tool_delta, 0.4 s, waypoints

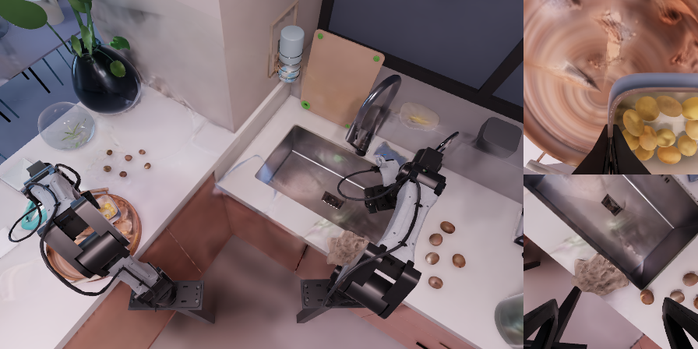R 348 791 365, 0 96 29, 98 -5 17, 88. L -514 863 328, -12 99 -2, 75 10 65, 2. Camera 968, 1 87 49, 100 -1 0

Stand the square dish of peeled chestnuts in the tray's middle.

R481510525504496492493 L491441517498503500498
